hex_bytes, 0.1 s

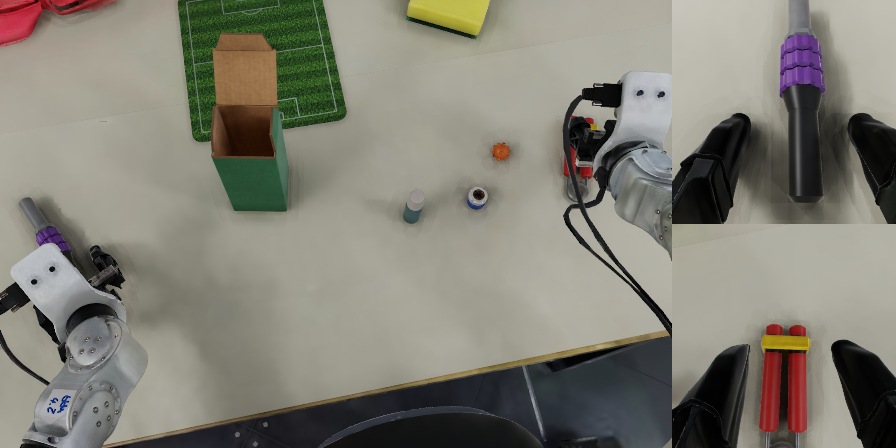R 301 614 349, 8 63 77, 100 -1 -9, 48. L -301 659 189, -53 54 65, 78 0 63, 54. Camera 672, 0 94 35, 100 0 0

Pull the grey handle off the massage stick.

7E87917928B37F475369F800800800800800800DA6
